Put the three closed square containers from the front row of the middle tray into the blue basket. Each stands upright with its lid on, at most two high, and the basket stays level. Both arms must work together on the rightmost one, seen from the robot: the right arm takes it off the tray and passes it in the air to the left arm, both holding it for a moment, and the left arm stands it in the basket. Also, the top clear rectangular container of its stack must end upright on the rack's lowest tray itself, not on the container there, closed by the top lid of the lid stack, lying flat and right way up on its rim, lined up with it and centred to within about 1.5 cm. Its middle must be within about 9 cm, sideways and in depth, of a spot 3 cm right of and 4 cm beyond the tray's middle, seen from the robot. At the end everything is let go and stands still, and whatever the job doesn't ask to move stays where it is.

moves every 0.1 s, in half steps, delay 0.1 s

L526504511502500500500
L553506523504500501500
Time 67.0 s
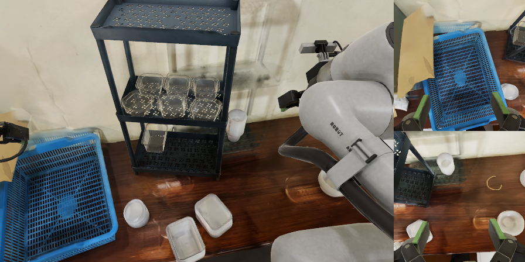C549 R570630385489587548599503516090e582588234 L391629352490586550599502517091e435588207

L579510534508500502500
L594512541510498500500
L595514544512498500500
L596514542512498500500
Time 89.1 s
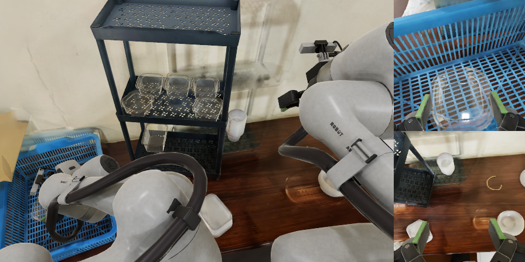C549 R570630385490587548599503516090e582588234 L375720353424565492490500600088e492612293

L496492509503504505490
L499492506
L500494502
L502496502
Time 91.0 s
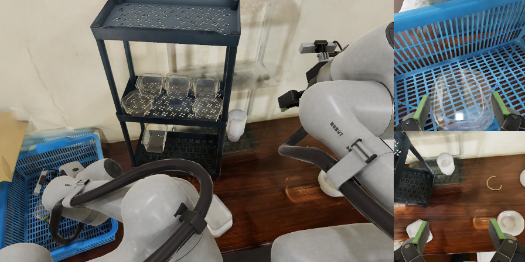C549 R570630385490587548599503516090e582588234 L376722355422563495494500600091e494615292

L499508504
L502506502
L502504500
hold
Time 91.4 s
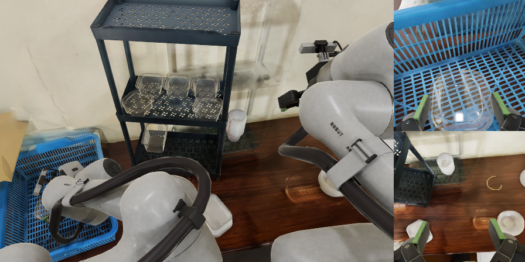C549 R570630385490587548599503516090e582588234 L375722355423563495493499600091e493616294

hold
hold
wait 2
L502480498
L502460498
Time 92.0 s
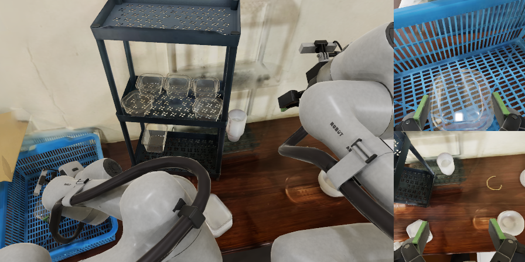C549 R570630385490587548599503516090e582588234 L375723355423563495492498600091e493615294

L502430498
L504408493
L507412483487494491500
L513424478479488484500
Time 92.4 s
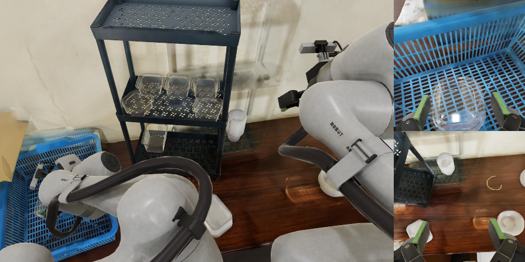C549 R570630385490587548599503516090e582588234 L375714358422563496492496600091e493612290

L518436479475484474500
L521444488474480466500
L527448495477478461491
L533450500478478457491e445424522
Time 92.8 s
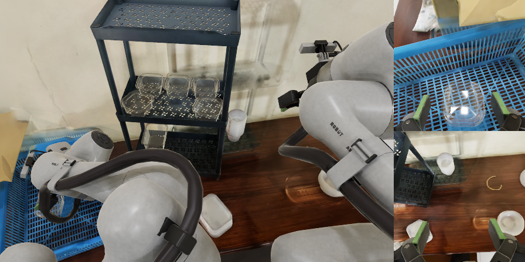C549 R570630385490587548599503516090e582588234 L376703356429569484484505598091e490604287

L536454505480476455484e440428527
L537454507483474454492
L540454512487470454487
L542452515489468455494
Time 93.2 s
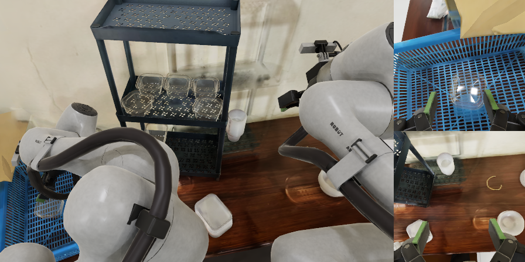C549 R570630385490587548599503516090e582588234 L380697357446579471472516595073e483595290

L545450517491464453486
L547448520493462454492
L549448522497458456487
L554448525500456457494
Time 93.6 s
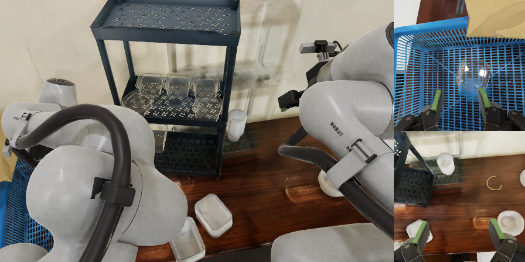C549 R570630385490587548599503516090e582588234 L385690359469586460459525588059e474588296

L557450530502452460487
L561448533502452462492
L560446535501450464488
L560446537501450465495
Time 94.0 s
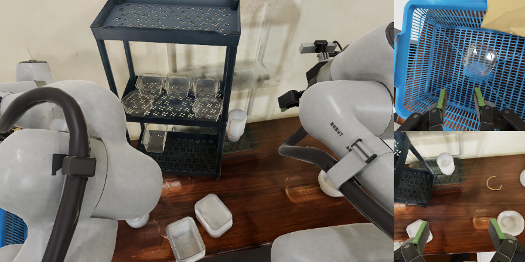C549 R570630385490587548599503516090e582588234 L390684362493590457444532576046e464583301

L562446539500450467473
L561446541500450467478
L562444545500450469480
L562442547500450469492
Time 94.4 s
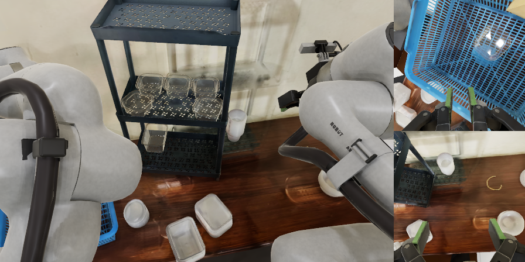C549 R570630385490587548599503516090e582588234 L397677367517590460431540560022e456580305

L564438549500450471500
L563436551498450471500
L564434556498450471500
L566432558496450471500
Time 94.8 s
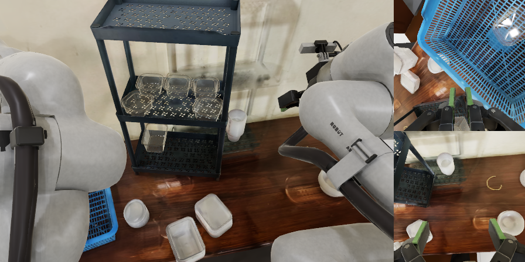C549 R570630385490587548599503516090e582588234 L403671373535588467423547543018e451578307

L567430562496452469500e474496509
L571426565496452469500e476496507
L574424570496454467500
L577422573496456467500
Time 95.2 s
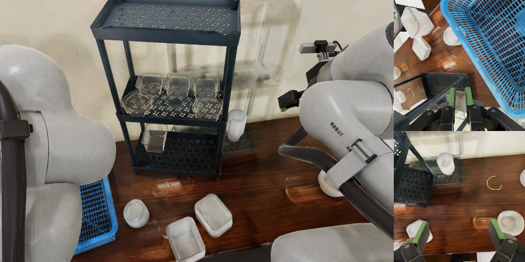C549 R570630385490587548599503516090e582588234 L412662384556581480421559518018e446577308

L575424572496462467500
L574428568496468467500
L569432563498474469500
L569436561500480467500
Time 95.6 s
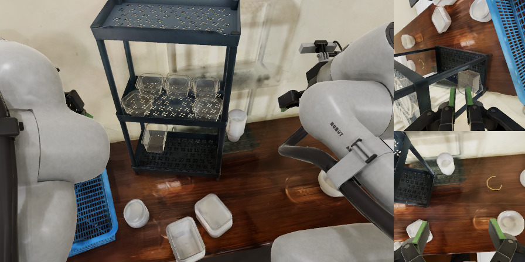C549 R570630385490587548599503516090e582588234 L421654394568573491427568501018e444577308

L570438557502484470500
L565444552502490472500
L558450544503492474500
L543460531504496480500
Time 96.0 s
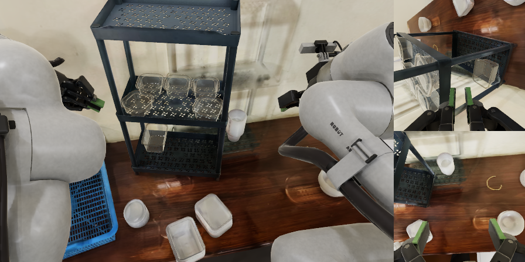C549 R570630385490587548599503516090e582588234 L430648403577564500437577493018e443576308

L538466522506500483500
L535470517505504485500
L536472515507506485500
L534474513507506487500
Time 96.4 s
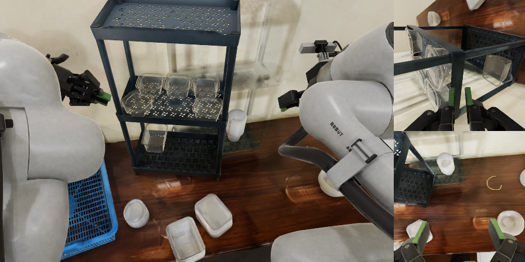C549 R570630385490587548599503516090e582588234 L435645407582557503443582493018e442576308

L531474510507506487500
L529476510507508487500
L527476509507508487500
L527476509506508489500
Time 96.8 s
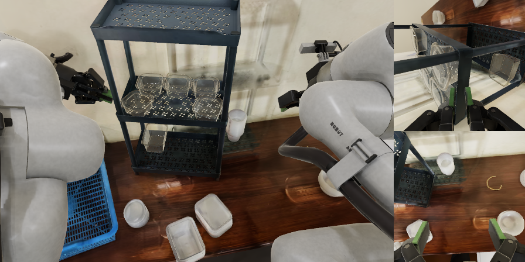C549 R570630385490587548599503516090e582588234 L439644409584554504446584494018e442576309

L521476506506508491500
L518478504506508491500
L512480500505506493500
L511482498504506493500
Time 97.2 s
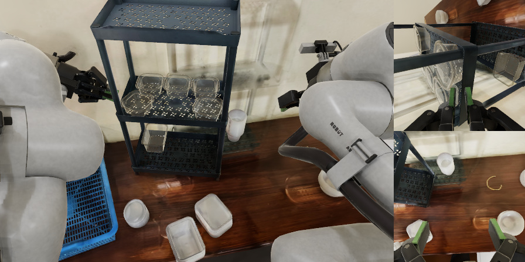C549 R570630385490587548599503516090e582588234 L441644410585552504448585495018e441577309

L511482498503506495500
L511482498503506495500
L508486500505506497500
L504492499505504497500
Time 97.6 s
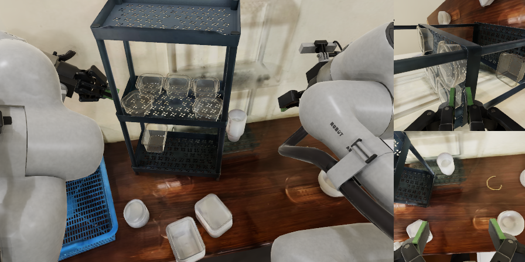C549 R570630385490587548599503516090e582588234 L441642410586551503449586496018e441577310

hold
hold
hold
hold
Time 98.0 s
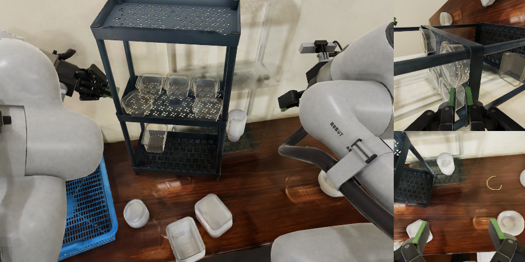C549 R570630385490587548599503516090e582588234 L442641410587550502450587499018e441577310

hold
L508500500
L519496498498502502500
L527498497498504502500
L531500496
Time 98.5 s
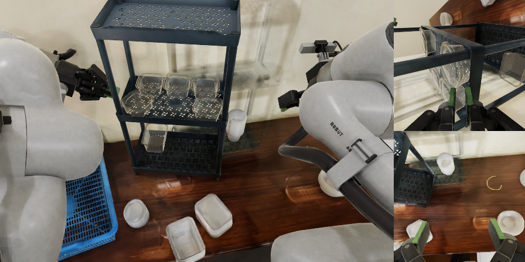C549 R570630385490587548599503516090e582588234 L443641410587549502451587499018e441577310

L531504496
L527506495500502502500
L525510497
L523512496500500502500
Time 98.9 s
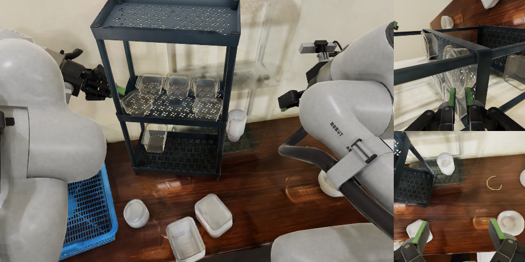C549 R570630385490587548599503516090e582588234 L447641409587549499451587501018e442577309

L528514493498500500500
L532514492498502500500
L536512491
L541510490500502500500
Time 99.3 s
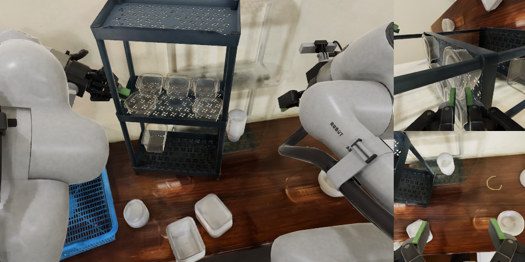C549 R570630385490587548599503516090e582588234 L451642409587549497451587501018e443577309

L541508490500500498500
L541508490500500498500
L536508491
L531506490500498498500
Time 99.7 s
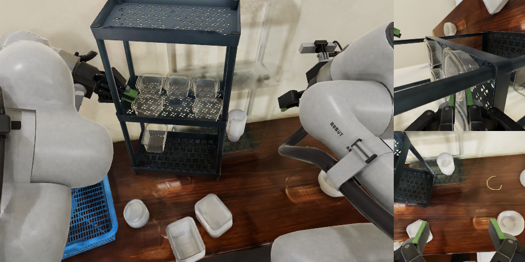C549 R570630385490587548599503516090e582588234 L457642407587548494452588503018e445577308

L526504491
L518502493
L515500495500498498500
L515500495
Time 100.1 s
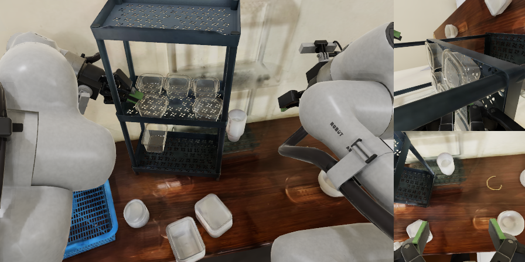C549 R570630385490587548599503516090e582588234 L460643406588548492452588503018e446577307

L520502494
L522502492
L518502493
L511502494
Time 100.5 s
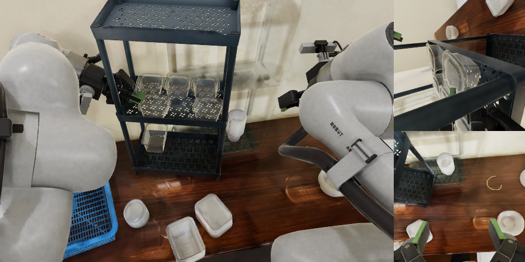C549 R570630385490587548599503516090e582588234 L462643406588547491453588504018e446577307

L507502497
L505502497
L502502498
L502502498
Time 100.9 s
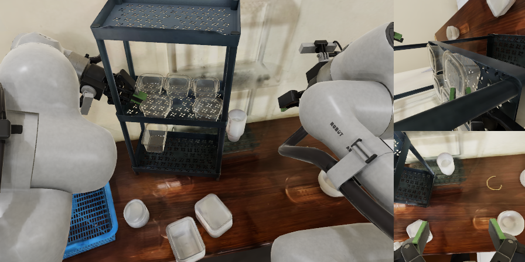C549 R570630385490587548599503516090e582588234 L463643405588547491453588504018e446576306

L503502496
L503502496
L501502496
hold
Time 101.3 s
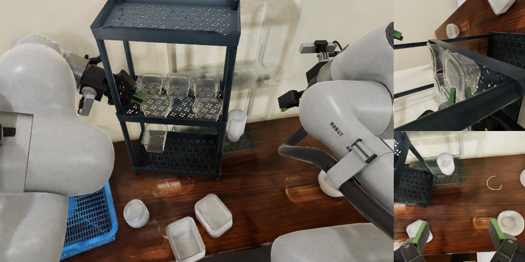C549 R570630385490587548599503516090e582588234 L463643405588547494453588504018e446575304

hold
hold
L500504500
L500504500
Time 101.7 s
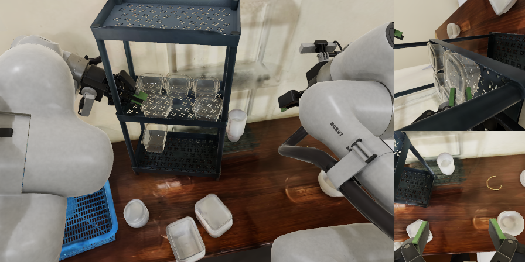C549 R570630385490587548599503516090e582588234 L464643405588547494454589503018e446575304

L473496503499498504500
L446490505501496506500
L417480506500492508500
L401474505500492510500
L424476501500494508500
L427468496500496508500
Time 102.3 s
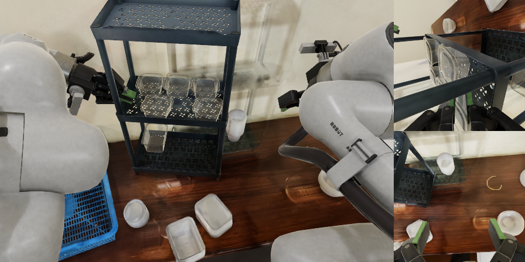C549 R570630385490587548599503516090e582588234 L455642406587549498451587501018e444574304

L426462491500498510500
L420458490499498514500
L424458481497494516500
L433460470497492516500
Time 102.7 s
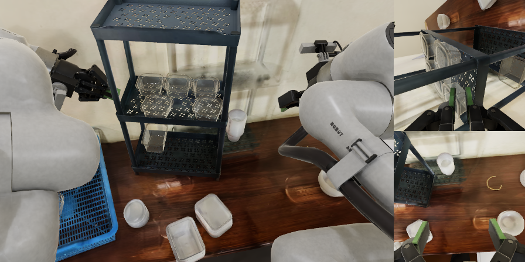C549 R570630385490587548599503516090e582588234 L442638406584554504446584498018e442573302

L449466461497492516500
L460474455497490516500e527488458
L461482449497494516500e528492463
L457486442494498517500
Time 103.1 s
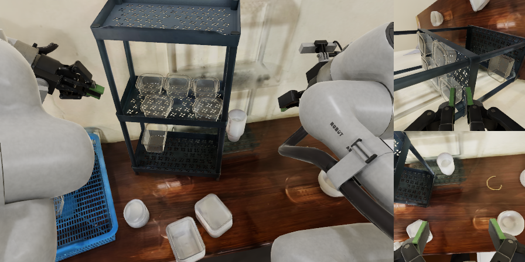C549 R570630385490587548599503516090e582588234 L433633401580560507441580494018e442570298

L446488434492510519500
L442484425490522520500
L449482431490526518500
L449474429492536521500
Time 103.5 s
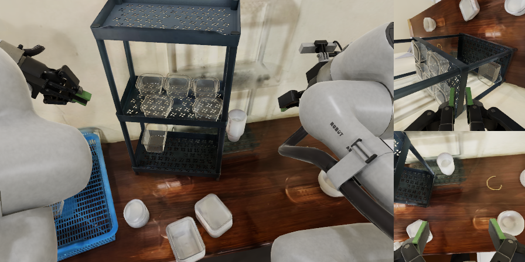C549 R570630385490587548599503516090e582588234 L426632392575566503435575493018e442569294

L446468426494544521500
L456470444494536517500
L460468447496540518500
L462468445496546520500
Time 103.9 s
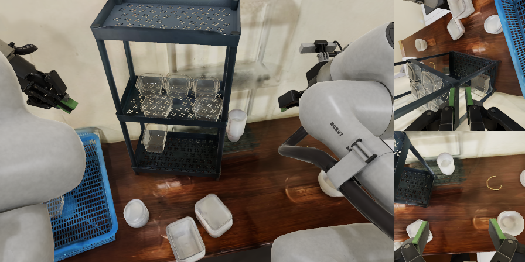C549 R570630385490587548599503516090e582588234 L420630383569572491428569499018e441569294

L465470442497554524510
L466470444499556526510
L471470449501556527513
L477472453501558527500
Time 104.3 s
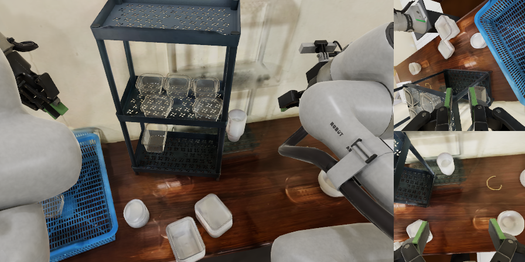C549 R570630385490587548599503516090e582588234 L415628375556579475422560517029e440568294

L484476456501558525508
L488476459503558525500
L489478461505558525508
L491480465507558526505
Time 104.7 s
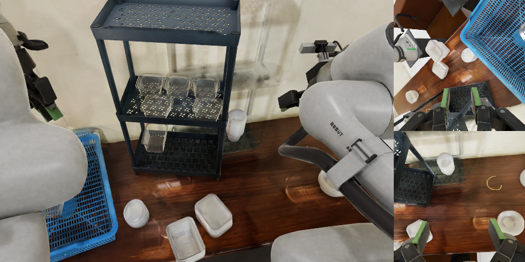C549 R570630385490587548599503516090e582588234 L414626369538585463424551539038e442568292

L494484470509558526508
L495490476509558526500
L496496477511558525507
L496502477511558525500
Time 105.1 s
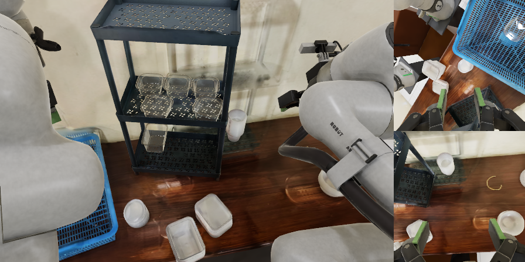C549 R570630385490587548599503516090e582588234 L415624366519589460433542561046e449569287

L496504479512558523508
L498504479512558523505
L500504480512558521506
L502502482512558521500
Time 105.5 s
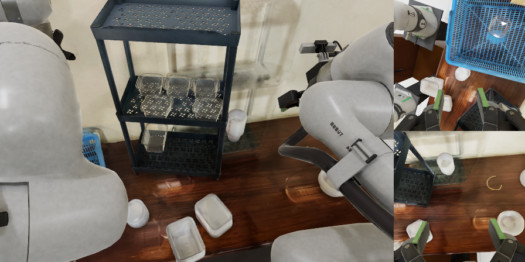C549 R570630385490587548599503516090e582588234 L417625364501593463450532580054e457571280

L504502482513558519506
L505504485513558519500
L507504485511558516508
L507506485511558516500
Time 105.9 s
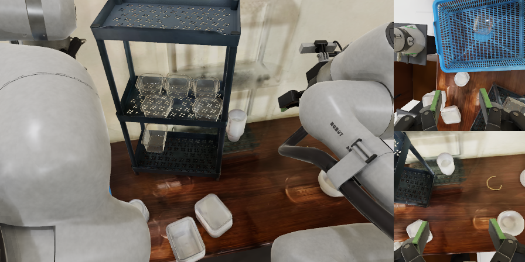C549 R570630385490587548599503516090e582588234 L421626364487595472472524593061e464574271

L509506487511558515508
L510506490511558515500
L512504490511558515525
L514504491511558515522
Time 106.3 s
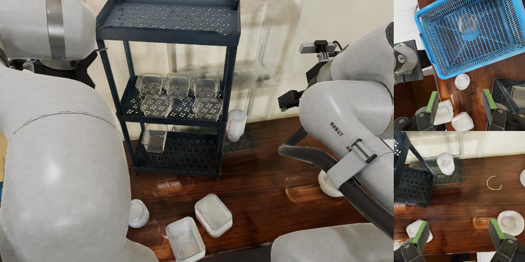C549 R570630385490587548599503516090e582588234 L424627364478596482495518598070e469576262

L516506493511558515520
L515506495512558513509
L519508496510558512500
L521508498510558510500
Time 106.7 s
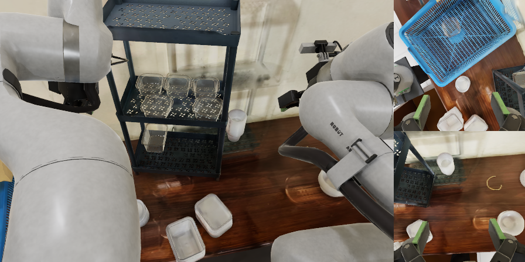C549 R570630385490587548599503516090e582588234 L429629364471596497526511596091e470580250

L525508499510558510500
L528508502510558510500
L532508502511558508500
L534510505509560508500e485520434
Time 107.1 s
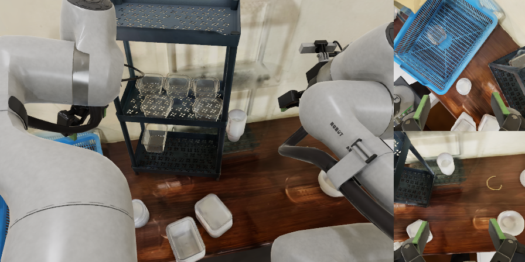C549 R570630385490587548599503516090e582588234 L434631365468594510552509585091e469582240

L535510507509560506500e482516439
L537512507509558506500
L541512510509558506500
L543510511509558508500
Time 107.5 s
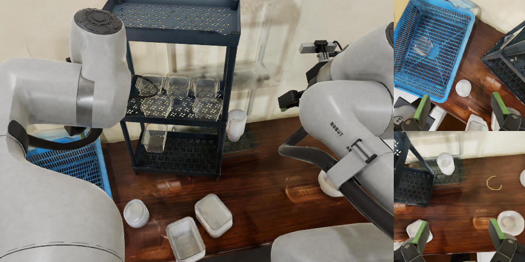C549 R570630385490587548599503516090e582588234 L441633367470593523574508567091e465582233

L545510511511558508500
L545510511511558508500
L544510513510558510500
L544508513510558510500
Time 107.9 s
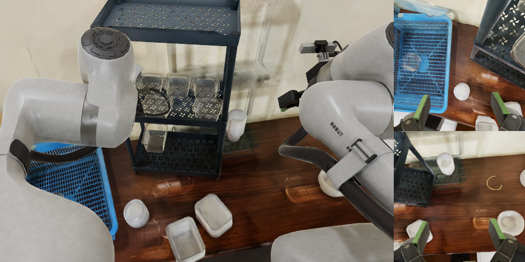C549 R570630385490587548599503516090e582588234 L448635370475591534590508543091e460582228

L547508518512558511500
L549510520512556511500
L553512523515556509500
L554512525515556509500
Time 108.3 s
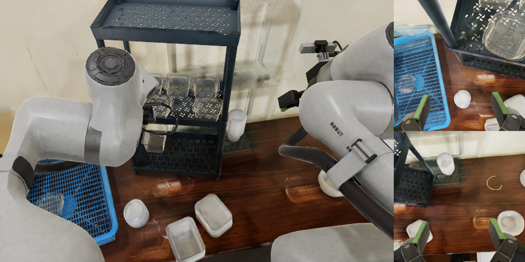C549 R570630385490587548599503516090e582588234 L455637372480587545597511520091e456582224

L554512527515556509500
L549512528515552509500
L538508524511540506500
L532508523509534504500
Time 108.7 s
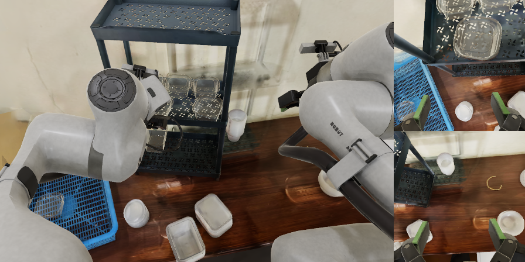C549 R570630385490587548599503516090e582588234 L464639377491582557598516493091e451579224

L526504522510528502500
L524502521510526502500
L521502518508522502500
L514500513506516501500
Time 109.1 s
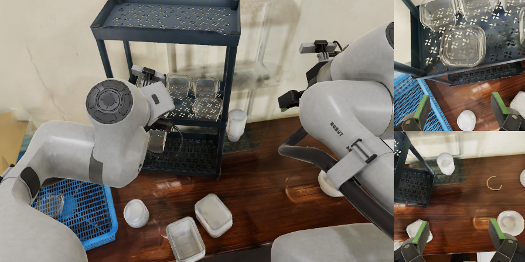C549 R570630385490587548599503516090e582588234 L468640380497578562596519480091e447576226

L512500513506516499500
L509500514507516497500
L509500516507518497500
L507502516505516497500
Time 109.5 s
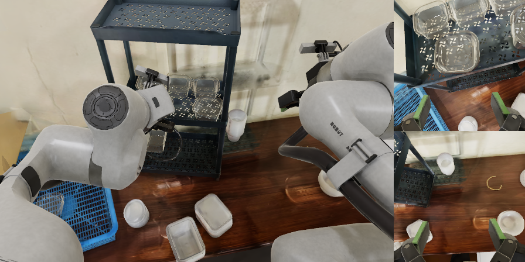C549 R570630385490587548599503516090e582588234 L469640381501576565595519475091e445575228

L506500511502510498500
L503500507502506498500
L503496505
L502494502
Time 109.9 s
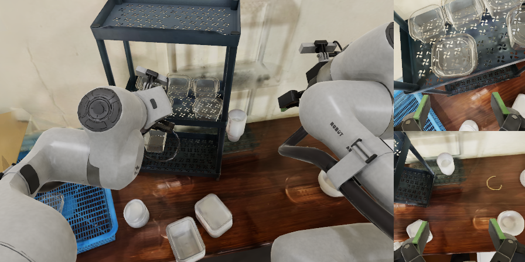C549 R570630385490587548599503516090e582588234 L470641383505575566594519471091e442572230

L500494502
L500494502
L500494500
L500494500
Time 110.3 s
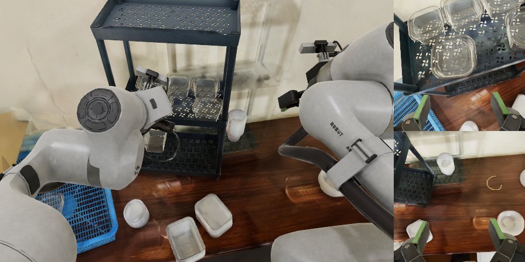C549 R570630385490587548599503516090e582588234 L470641383506575566594519470091e442572231

L498496500
L498496500
L500496500
hold
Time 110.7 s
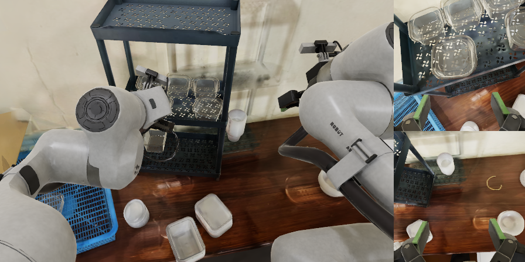C549 R570630385490587548599503516090e582588234 L470641384506575566593519470091e442572231

hold
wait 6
L501504516
L502506533498496500500
L503510547
